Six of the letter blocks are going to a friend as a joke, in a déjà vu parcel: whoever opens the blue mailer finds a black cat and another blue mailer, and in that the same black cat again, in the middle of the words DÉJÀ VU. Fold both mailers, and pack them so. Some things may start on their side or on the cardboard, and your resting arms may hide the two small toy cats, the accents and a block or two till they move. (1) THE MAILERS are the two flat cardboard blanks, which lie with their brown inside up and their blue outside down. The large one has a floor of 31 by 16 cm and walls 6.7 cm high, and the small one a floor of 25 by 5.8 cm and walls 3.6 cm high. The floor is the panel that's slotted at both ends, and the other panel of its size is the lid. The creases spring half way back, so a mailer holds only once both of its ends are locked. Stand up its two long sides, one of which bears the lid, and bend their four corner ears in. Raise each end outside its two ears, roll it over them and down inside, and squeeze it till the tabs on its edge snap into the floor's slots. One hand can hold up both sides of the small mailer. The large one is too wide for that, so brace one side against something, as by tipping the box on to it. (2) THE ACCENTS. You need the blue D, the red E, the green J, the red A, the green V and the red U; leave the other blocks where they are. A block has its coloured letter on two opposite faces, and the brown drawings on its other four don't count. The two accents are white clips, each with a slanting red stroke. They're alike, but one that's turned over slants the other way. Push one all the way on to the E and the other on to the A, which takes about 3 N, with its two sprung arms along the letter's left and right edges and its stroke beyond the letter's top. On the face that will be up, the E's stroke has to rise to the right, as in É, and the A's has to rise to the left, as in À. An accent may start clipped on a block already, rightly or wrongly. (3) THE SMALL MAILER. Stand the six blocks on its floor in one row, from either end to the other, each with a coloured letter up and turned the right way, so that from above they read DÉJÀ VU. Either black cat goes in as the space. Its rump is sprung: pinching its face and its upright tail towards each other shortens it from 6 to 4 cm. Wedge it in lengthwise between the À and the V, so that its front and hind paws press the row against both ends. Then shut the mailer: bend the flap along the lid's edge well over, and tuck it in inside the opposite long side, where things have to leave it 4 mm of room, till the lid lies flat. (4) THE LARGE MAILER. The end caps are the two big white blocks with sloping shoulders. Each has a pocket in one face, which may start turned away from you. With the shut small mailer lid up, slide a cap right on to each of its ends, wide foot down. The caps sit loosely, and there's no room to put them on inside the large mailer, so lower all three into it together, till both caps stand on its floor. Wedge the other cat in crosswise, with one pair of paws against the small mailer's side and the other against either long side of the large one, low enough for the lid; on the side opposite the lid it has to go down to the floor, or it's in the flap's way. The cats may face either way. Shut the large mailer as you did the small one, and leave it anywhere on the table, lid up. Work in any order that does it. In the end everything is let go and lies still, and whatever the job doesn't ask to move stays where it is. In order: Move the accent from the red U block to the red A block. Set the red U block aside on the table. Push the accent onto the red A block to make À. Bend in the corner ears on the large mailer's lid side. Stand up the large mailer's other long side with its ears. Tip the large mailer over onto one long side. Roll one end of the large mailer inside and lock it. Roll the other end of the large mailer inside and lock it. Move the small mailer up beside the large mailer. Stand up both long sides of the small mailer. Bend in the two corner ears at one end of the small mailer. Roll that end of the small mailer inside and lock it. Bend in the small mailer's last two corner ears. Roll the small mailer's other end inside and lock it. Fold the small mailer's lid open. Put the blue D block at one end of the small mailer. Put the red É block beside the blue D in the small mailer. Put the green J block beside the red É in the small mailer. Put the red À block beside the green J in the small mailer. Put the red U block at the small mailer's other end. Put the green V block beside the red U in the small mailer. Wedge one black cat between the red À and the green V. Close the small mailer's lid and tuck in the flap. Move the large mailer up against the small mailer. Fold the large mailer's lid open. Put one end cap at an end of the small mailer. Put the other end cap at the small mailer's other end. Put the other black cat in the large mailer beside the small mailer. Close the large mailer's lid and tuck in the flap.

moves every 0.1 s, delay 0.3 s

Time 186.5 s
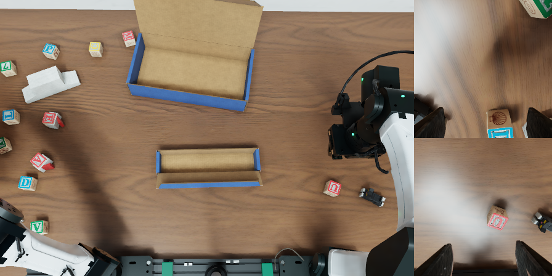C571 R581687304500600500600500503049 L372708294499600501523499597063

L515493505501496500500
L531486509502491501500
L546482507502486501500
L557481505502484501500
L546496497500486499485
L534512491497490496485
L520520490497494496492
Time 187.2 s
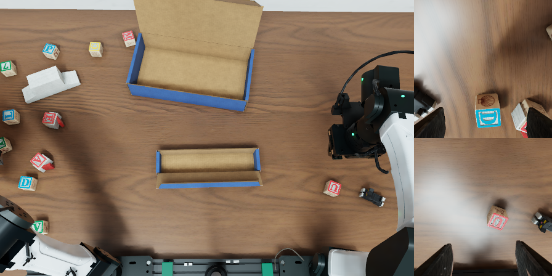C571 R581687304500600500600500503049 L382703297497600503517498599063

L512519495498498498500
L508513498
L509509497
L509508496
L508508497
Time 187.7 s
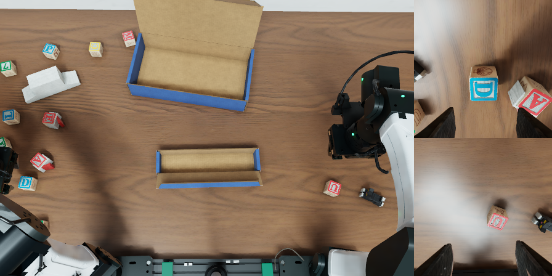C571 R581687304500600500600500503049 L389706295498600502510498599048

L508508497
L508508497
L507506497
L504503498
hold
hold
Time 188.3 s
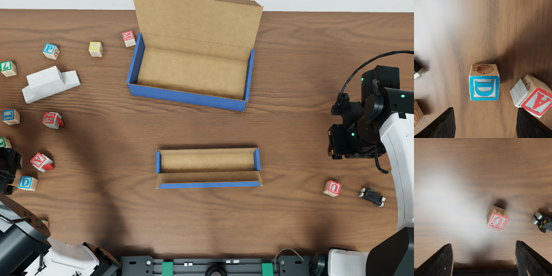C571 R581687304500600500600500503049 L390707295499600501510499599048

hold
hold
L500506497
L501512494499499499500
L502517493
L500520495
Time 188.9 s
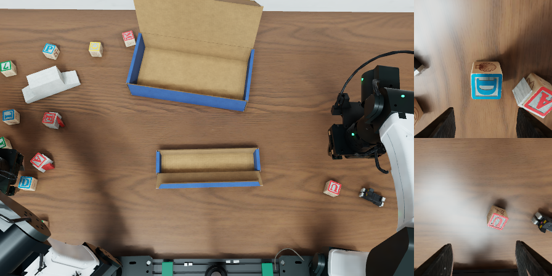C571 R581687304500600500600500503049 L391709295499600501509499600048

L499521497
L500523497
L500520498
L499517499499500499500
L499513499
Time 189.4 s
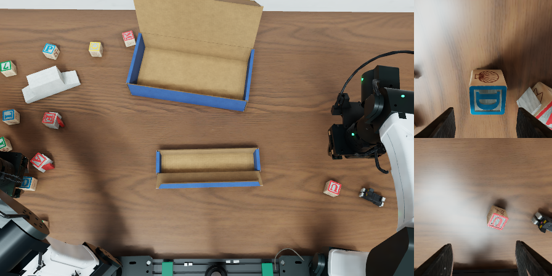C571 R581687304500600500600500503049 L391715294499600501509499600048

L499510499
L499508498
L499506498
L499505498
L499504498
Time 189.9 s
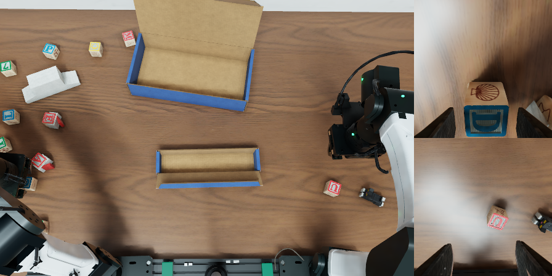C571 R581687304500600500600500503049 L391719295498600501509499600048

L499504498
L499504498
L499503499
L499502499
hold
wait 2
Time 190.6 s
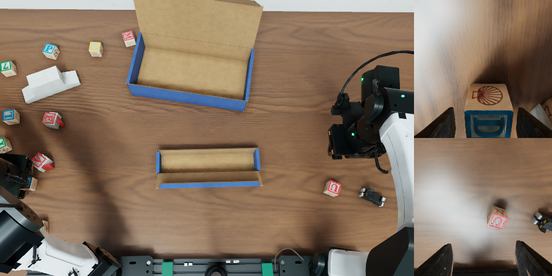C571 R581687304500600500600500503049 L391720294500600500509500600048

R515501499500510500500 L499500501501500500471
R530502499500520501500 L499500501501500500471
R549503497501532500500 L493479506503500503487
R558503496502539500500 L487459512506500506490
R550502496502533499500 L493451520506506506490
R539502496502525500500 L501450525506512506490
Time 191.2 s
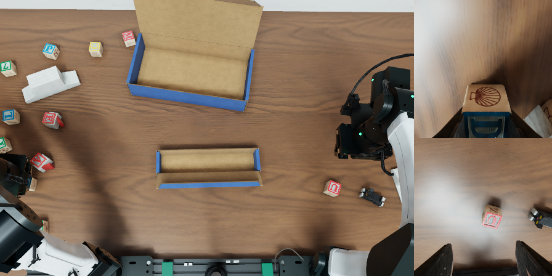C571 R589688303500600499599500486049 L391720294500600500509500600030

R520503497501513500500 L519466535503525504490
R509504497500505500500 L533482545501537501490
R502503498 L545487554500546501490
R501503498 L550489558500551501490
R501503498 L558491556500552501490
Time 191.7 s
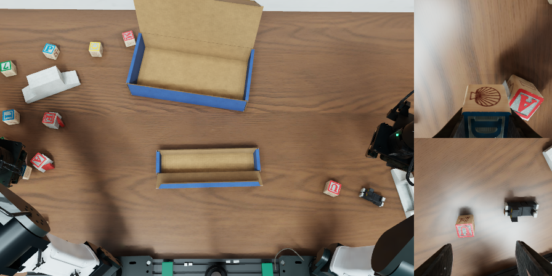C571 R603689301500600500590500457049 L395708304497600503529498596030

R501503498 L562490553501552501490
R501503498 L567490546501551501490
R500503498 L570490541501551501490
R500503497 L574490534500550501490
R500503497 L577490529500550501490
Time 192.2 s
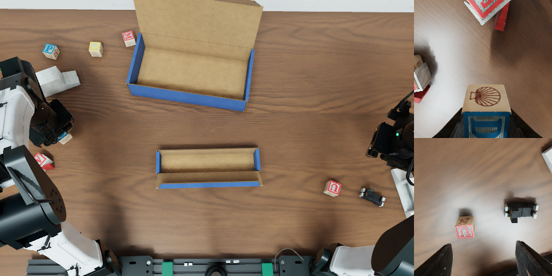C571 R603689301501600501590500457049 L420706326499600504582498557030

R500502498 L579490522501549501490
L580491517501548501490
L581491509501548501490
L582491504501547501490
L582491496501547501490
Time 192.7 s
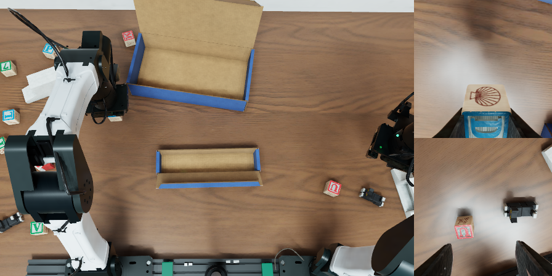C571 R603689300500600500590500456049 L454704336501600504600499494030

L581491492501546501490
L580491484501546500490
L579491480501545500490
L577491472501545500490
L576491468501545500490
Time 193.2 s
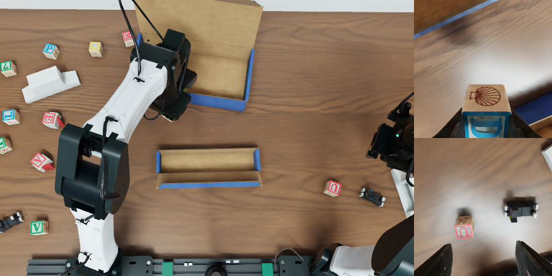C571 R603689300500600500590500456049 L488702333502600503578500437030

L572492461501544500490
L570492458501543500490
L559492460501538500490
L550493464501532500490
L528504473499521502490
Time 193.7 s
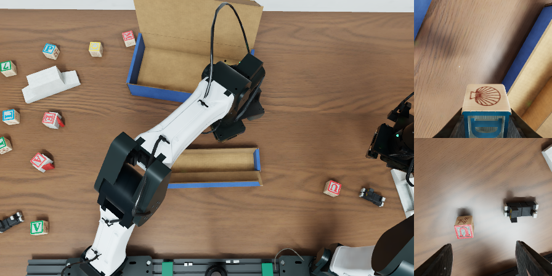C571 R603689300500600500590500456049 L519700318503600502530501405030

L511515480497512503490
L502518490497506503490
L499518495498503502490
L500512497
L499507496
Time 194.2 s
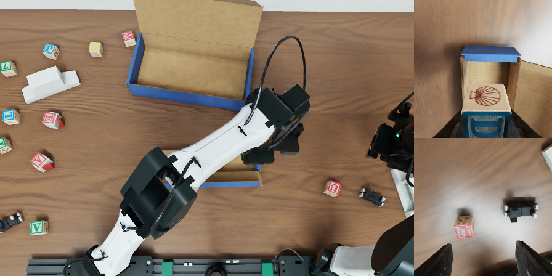C571 R603689300500600500590500456049 L531702307501600501503500400030

L499504496
L500504496
L500504496
L500504496
L500504496
L500503496
L501502497
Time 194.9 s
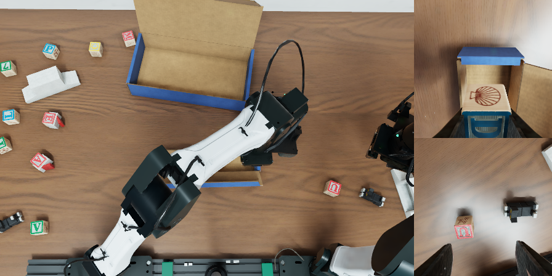C571 R603689300500600500590500456049 L531705307501600501502501400030

L501500498
hold
hold
hold
L500502498
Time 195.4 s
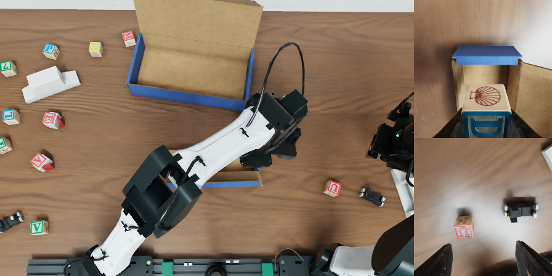C571 R603689300500600500590500456049 L531706306500600500501500400030

L499504496
L498512496
L498517498
L498517499
L498515499
L499514500
L499514501
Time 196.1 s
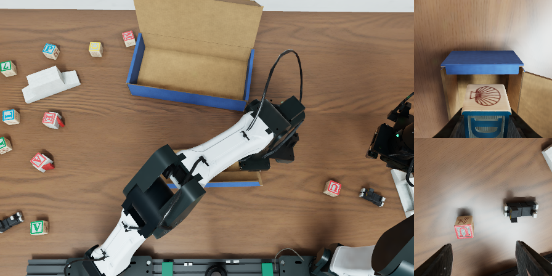C571 R603689300500600500590500456049 L530712305500600500500500400030

L499512501
L499509501
L505505502
L510502503500499499490
L510503504
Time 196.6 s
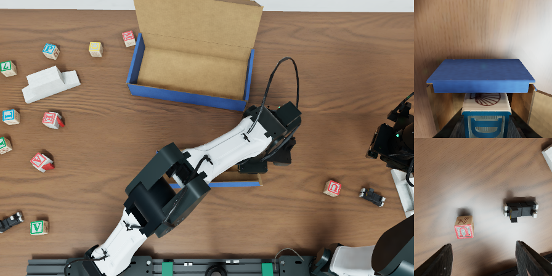C571 R603689300500600500590500456049 L530717305501600500500500400030

L510501505
L507501504
L507501504
L507501503
L507501503
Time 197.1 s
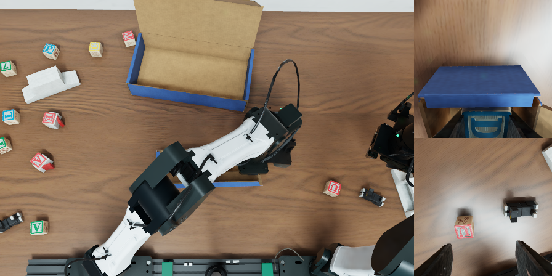C571 R603689300500600500590500456049 L531719305500600500500500400030

L507501503
L506501503
L506501503
L504501502
L502500500
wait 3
L500501499499500500514
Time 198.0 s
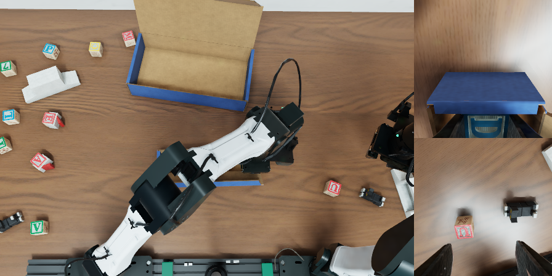C571 R603689300500600500590500456049 L533719306501600501501501400030

L500501499499500500509
L506478504502500497500
L512452509505500493500
L513428511506500492500
L510414508506500492500
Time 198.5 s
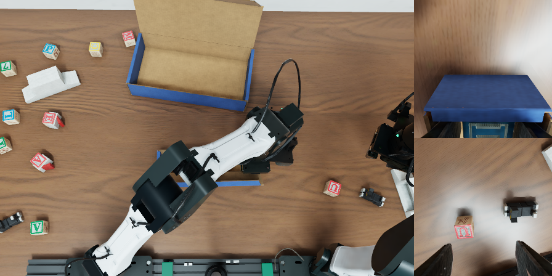C571 R603689300500600500590500456049 L533720306501600500501500400039

L504419505505500494500
L500428501504500496500
L480445500502491498531
L464459502501483500531
L444472505500469501515
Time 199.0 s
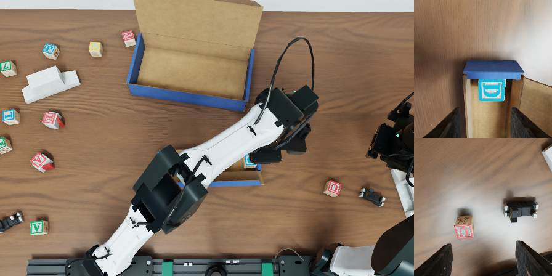C571 R603689300500600500590500456049 L536699308502600501502501400039

L430477508500459500500
L427480512501455499500
L433481513503456497500
L438484511503459497500
L439487509503460498500
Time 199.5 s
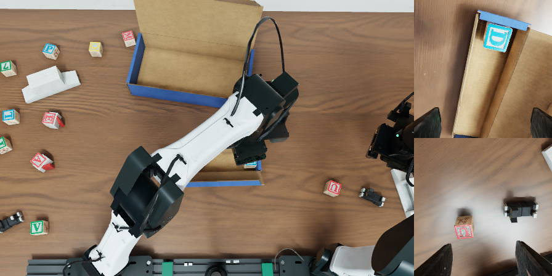C571 R603689300500600500590500456049 L520694309499600498531498405069

L433488509503456498500
L427489510503452498500
L423488511503449499500
L423488511504449499500
L424490510504449499500
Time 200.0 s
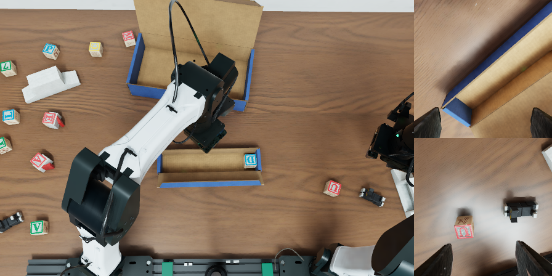C571 R603689300500600500590500456049 L496694315500600499577499436069

L424491509504450499500
L424491512503450500500
L425492514503450500500
L425492514504450500500
L425493516504449500500
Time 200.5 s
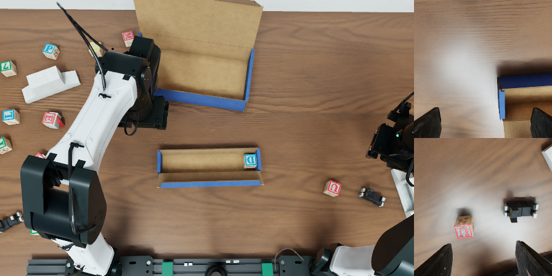C571 R603689300500600500590500456049 L466694323500600500600500500069

L424494515503449501500
L424495515502449501500
L424495513502449501500
L424495511502448501500
L429494508502451500500
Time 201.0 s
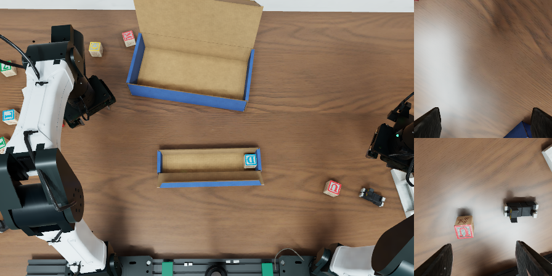C571 R603689300500600500590500456049 L435694332500600502578499563069

L433493507502454500500
L450501502500466500500
L465509497498477500500
L486523490496489499500
L499532488495497499500
